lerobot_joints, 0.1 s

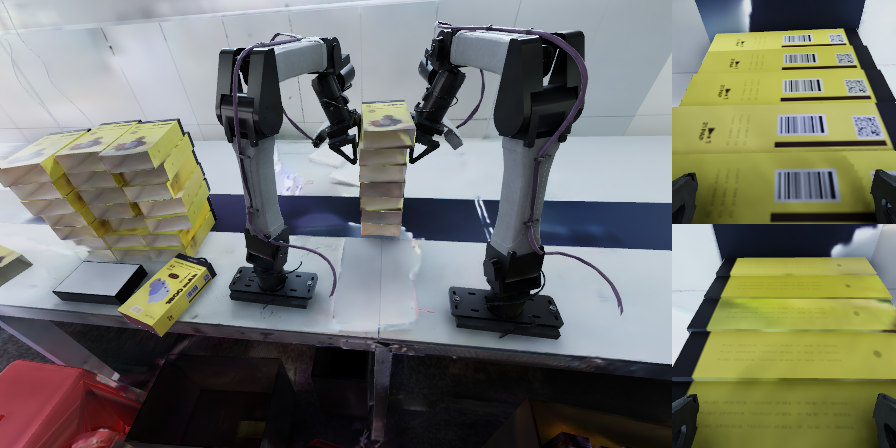R joints 21 105 102 -79 -20 111, 322 -56 212, -1 36 -93, -100 -4 -1, 90. L joints -17 100 95 -79 21 -109, 308 89 212, -1 -37 -93, 100 1 -1, 90. Camera -393 -17 572, 74 19 -65, 18 -98 -8
{"right_j1.pos": 21.4, "right_j2.pos": 105.0, "right_j3.pos": 101.5, "right_j4.pos": -78.6, "right_j5.pos": -19.9, "right_j6.pos": 110.7, "right_grip.pos": 100, "left_j1.pos": -17.1, "left_j2.pos": 100.0, "left_j3.pos": 95.2, "left_j4.pos": -79.1, "left_j5.pos": 20.7, "left_j6.pos": -108.7, "left_grip.pos": 100}

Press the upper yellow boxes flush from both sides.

{"right_j1.pos": 23.3, "right_j2.pos": 107.1, "right_j3.pos": 104.2, "right_j4.pos": -78.5, "right_j5.pos": -19.5, "right_j6.pos": 112.8, "right_grip.pos": 100, "left_j1.pos": -18.5, "left_j2.pos": 101.2, "left_j3.pos": 96.7, "left_j4.pos": -77.6, "left_j5.pos": 19.9, "left_j6.pos": -111.6, "left_grip.pos": 100}
